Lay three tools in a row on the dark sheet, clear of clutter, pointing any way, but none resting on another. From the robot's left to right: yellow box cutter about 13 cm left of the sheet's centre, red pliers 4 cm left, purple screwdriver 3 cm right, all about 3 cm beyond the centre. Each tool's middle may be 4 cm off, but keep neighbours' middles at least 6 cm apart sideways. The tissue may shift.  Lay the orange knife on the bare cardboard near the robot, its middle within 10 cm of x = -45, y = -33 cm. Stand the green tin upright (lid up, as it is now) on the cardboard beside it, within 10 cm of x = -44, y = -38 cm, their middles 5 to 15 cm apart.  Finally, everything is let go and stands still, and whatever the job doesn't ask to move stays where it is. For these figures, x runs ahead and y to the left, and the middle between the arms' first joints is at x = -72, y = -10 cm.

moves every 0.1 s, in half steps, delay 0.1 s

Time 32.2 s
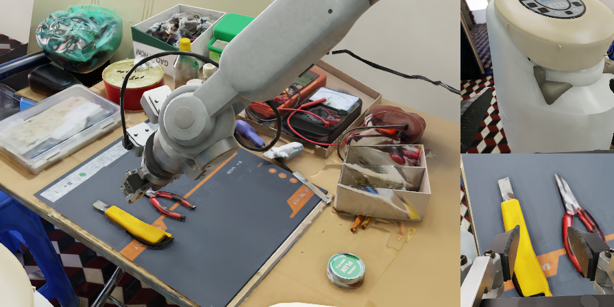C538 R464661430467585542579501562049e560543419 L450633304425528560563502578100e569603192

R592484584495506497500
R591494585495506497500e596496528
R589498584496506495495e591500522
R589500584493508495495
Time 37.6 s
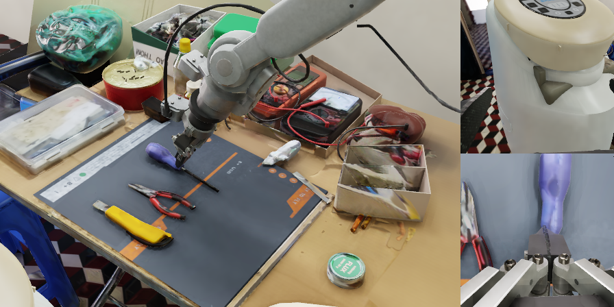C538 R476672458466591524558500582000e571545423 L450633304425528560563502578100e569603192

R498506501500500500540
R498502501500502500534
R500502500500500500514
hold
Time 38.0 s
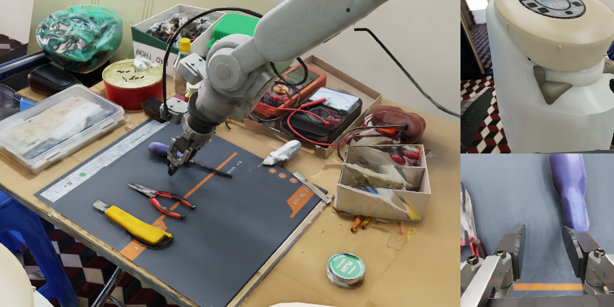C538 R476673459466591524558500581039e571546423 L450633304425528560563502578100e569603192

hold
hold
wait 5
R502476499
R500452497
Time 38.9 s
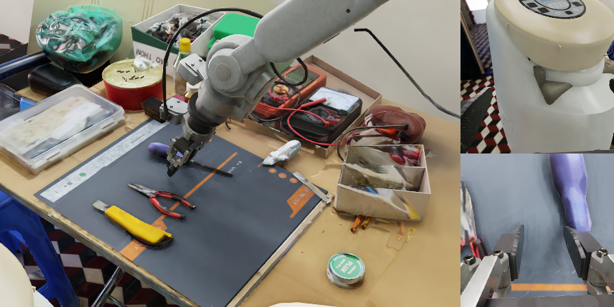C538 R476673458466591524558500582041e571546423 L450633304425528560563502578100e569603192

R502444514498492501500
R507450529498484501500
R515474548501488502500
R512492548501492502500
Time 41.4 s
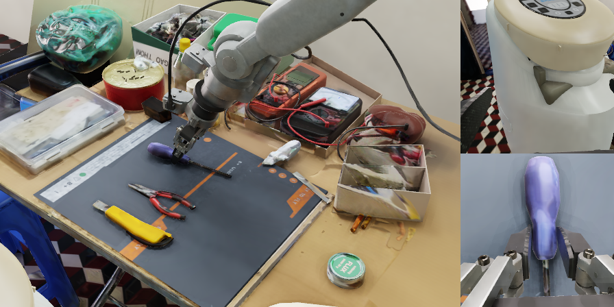C538 R476674467462591519546501589027e567547422 L450633304425528560563502578100e569603192

R503500500500500500474
R502502499499500498474
R501484502
R501468502
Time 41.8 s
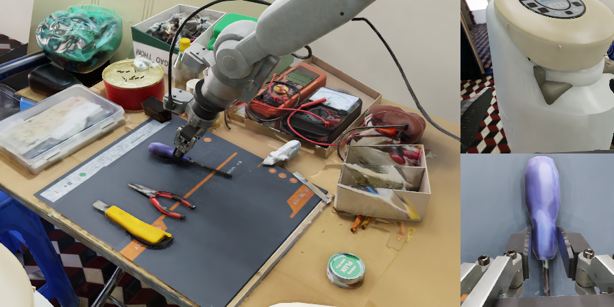C538 R476673467463591518546501589027e567546422 L450633304425528560563502578100e569603192

R498460501
R501464502
R503480500
R503492500
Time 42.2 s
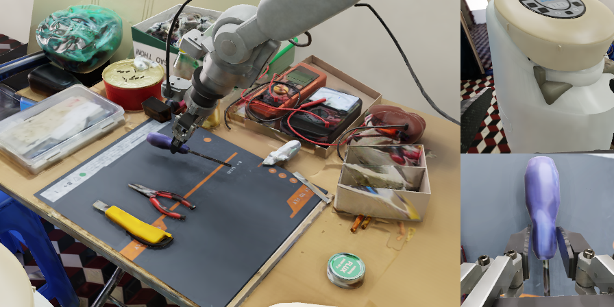C538 R475667467462591518546501589027e569542423 L450633304425528560563502578100e569603192

R506502500
R504502502
R504500502
R504500502
hold
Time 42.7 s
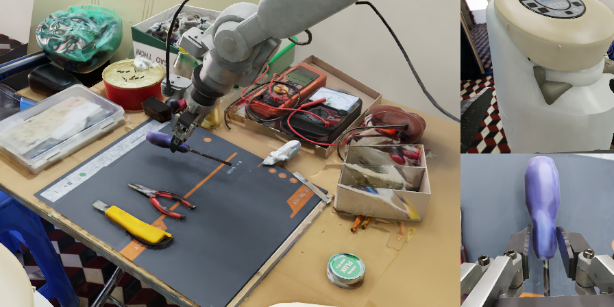C538 R476666467462591518546501589027e569541423 L450633304425528560563502578100e569603192

hold
hold
R499502477500508500490
R496504456500516500490
R488520441498508501490
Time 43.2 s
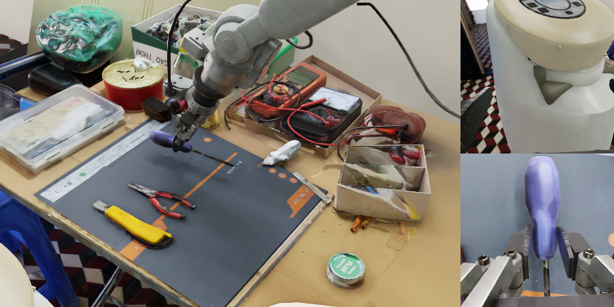C538 R477667466464591521550500586027e570541423 L450633304425528560563502578100e569603192

R488534447
R498538470
R498534486
R496516498498500501516
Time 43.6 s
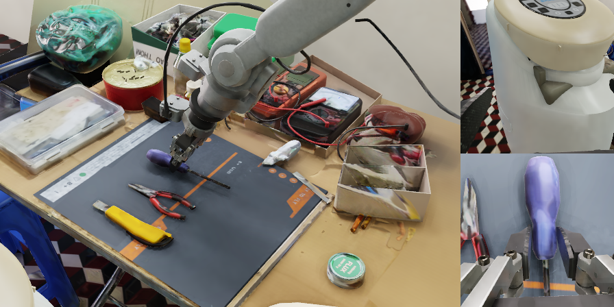C538 R476672458464591521552500585027e569543423 L450633304425528560563502578100e569603192

R496504498498500501516
R496500498500500500514
R497500497
R497500497
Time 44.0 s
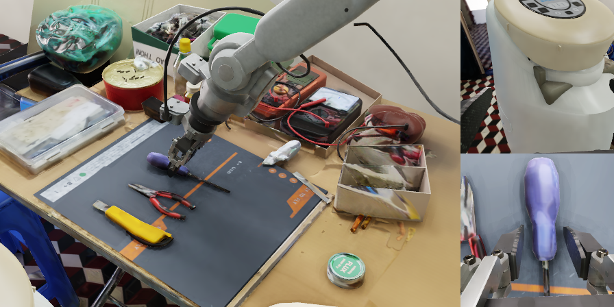C538 R476674459464591521552500585041e568544422 L450633304425528560563502578100e569603192

R497500497
R497500497
hold
hold
hold
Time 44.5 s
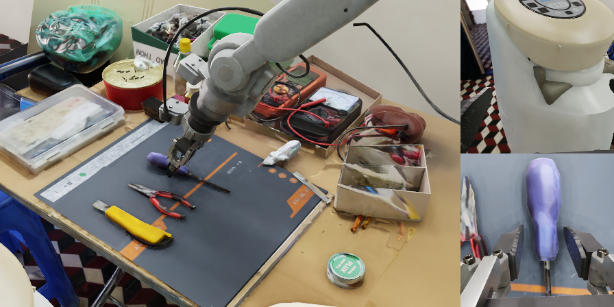C538 R475674458464591521552501585041e569543422 L450633304425528560563502578100e569603192

hold
R500474500
R500446500
R515404492501500502534
R532382482501500502534
R546394468498500501540
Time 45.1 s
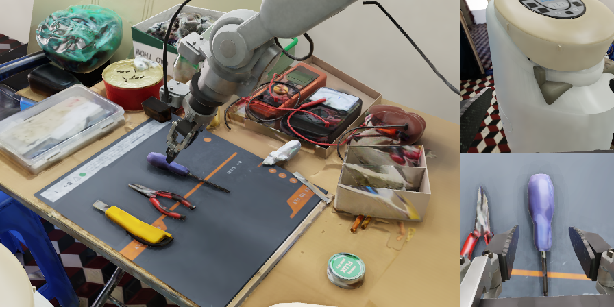C538 R477660458464591522552500585060e575536424 L450633304425528560563502578100e569603192

R552414457498498501532
R549446462498498501522
R533466471498498501509
R518486484
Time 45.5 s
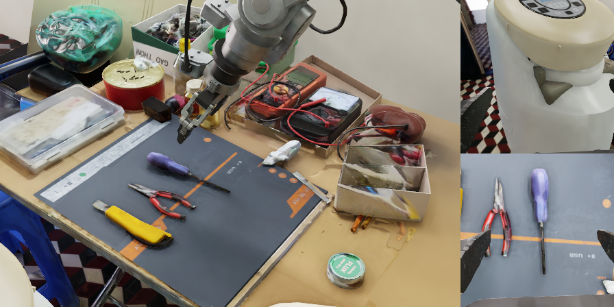C538 R486645452463591521552501585099e590527425 L450633304425528560563502578100e569603192

R507496496e502490499
R504500502e496492498
hold
hold
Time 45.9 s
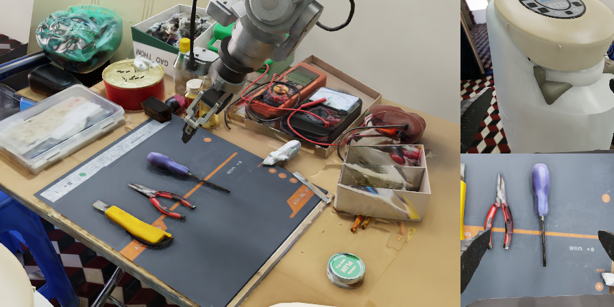C538 R488644450463591521552501586099e592525425 L450633304425528560563502578100e569603192

hold
hold
hold
hold
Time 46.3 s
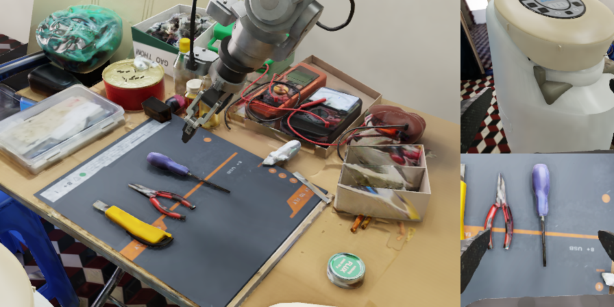C538 R488644450463591521552501586099e592525425 L450633304425528560563502578100e569603192

hold
hold
hold
hold
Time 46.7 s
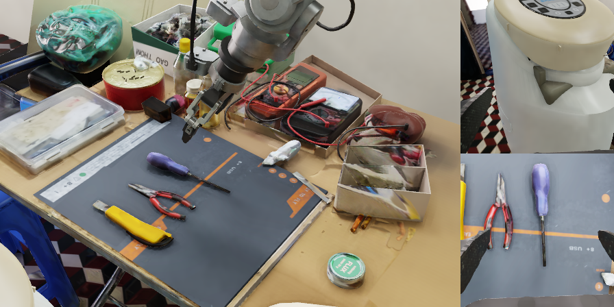C538 R488644450463591521552501586099e592525425 L450633304425528560563502578100e569603192

hold
hold
hold
hold
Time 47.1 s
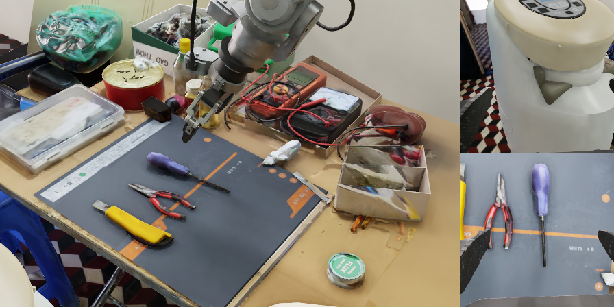C538 R488644450463591521552501586099e592525425 L450633304425528560563502578100e569603192

done
